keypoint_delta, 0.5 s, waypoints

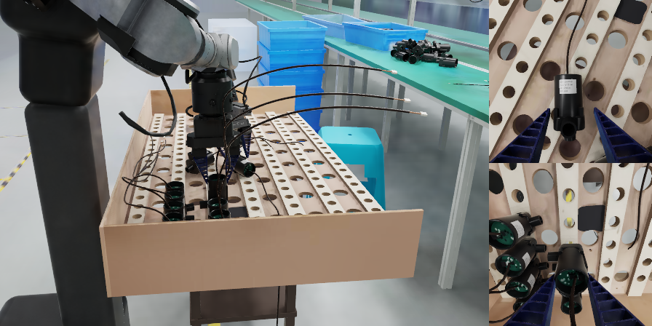R -64 434 994, 1 100 0, 100 -1 10, 43. L -20 495 1298, 28 86 -43, -84 0 -54, 64. Camera 558, 0 37 93, 100 0 0

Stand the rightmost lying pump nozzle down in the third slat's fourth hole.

R499539500541500503455501494 L507521492537500521466500478
